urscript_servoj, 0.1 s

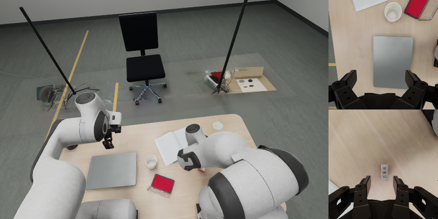R joints -15 -16 31 -171 -3 145 94, 264 -222 88, -16 -22 -96, -85 53 2, 41. L joints 0 -42 1 -152 -1 114 45, 339 250 330, 5 -2 -100, -100 -2 -5, 85. Camera -103 5 1082, 63 -3 -78, -8 -100 -2
servoj([-0.2578, -0.2821, 0.5326, -2.9851, -0.0571, 2.5232, 1.6319]) # right
rq_move(131) # right
servoj([0.0083, -0.7259, 0.0096, -2.6593, -0.0201, 1.9817, 0.7896]) # left
rq_move(0) # left

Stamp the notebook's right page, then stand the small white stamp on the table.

servoj([-0.1392, -0.5257, 0.4525, -3.0095, 0.0521, 2.3402, 1.5255]) # right
